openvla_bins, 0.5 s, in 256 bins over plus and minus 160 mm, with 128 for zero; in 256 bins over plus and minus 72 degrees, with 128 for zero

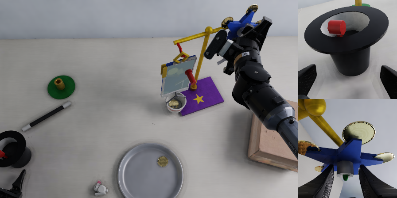R 247 -169 705, 21 -64 74, 37 -65 -67, 38. L -432 215 820, 12 -58 81, 96 26 4, 97. Camera 862, -1 -47 -88

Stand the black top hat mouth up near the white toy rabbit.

122 149 103 128 128 128 99 130 123 135 125 140 122 248
